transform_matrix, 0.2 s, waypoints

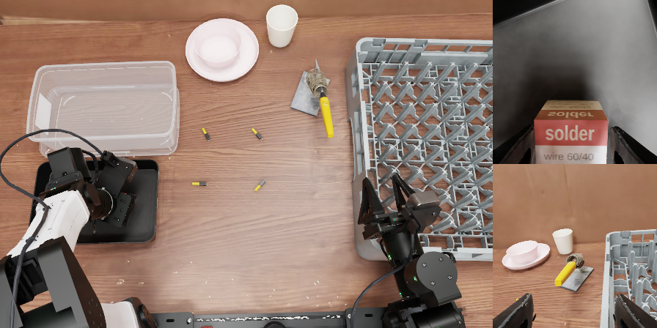R 242 -201 207, 99 16 -4, 15 -98 -14, 50. L 264 317 26, 25 -9 -96, -36 -93 0, 49. Camera 33 42 910, 34 0 -94, -2 -100 0
right matrix: 0.058 0.151 0.987 0.242 -0.137 -0.978 0.158 -0.201 0.989 -0.145 -0.036 0.207; gripper: 0.050
left matrix: 0.900 -0.358 0.249 0.264 -0.345 -0.934 -0.094 0.317 0.266 -0.002 -0.964 0.026; gripper: 0.049

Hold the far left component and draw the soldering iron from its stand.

right matrix: 0.098 0.145 0.985 0.249 -0.133 -0.979 0.157 -0.199 0.986 -0.147 -0.077 0.208
left matrix: 0.897 -0.361 0.254 0.273 -0.348 -0.933 -0.097 0.319 0.271 -0.001 -0.962 0.061; gripper: 0.050
